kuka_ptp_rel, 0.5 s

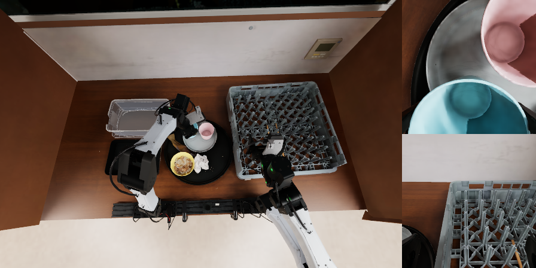R joints 17 27 28 -16 17 5, 262 -220 249, 97 0 -26, 0 -100 0, 91. L joints -19 109 83 -48 12 42, 378 71 93, 16 -30 -94, -90 -44 -1, 75. Camera 35 25 895, 36 0 -93, -4 -100 -1

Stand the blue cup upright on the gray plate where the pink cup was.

R: GRIP(92.4)
L: PTP_REL {A1 0.04, A2 0.22, A3 0.12, A4 -0.20, A5 0.17, A6 0.23}
L: GRIP(34.7)
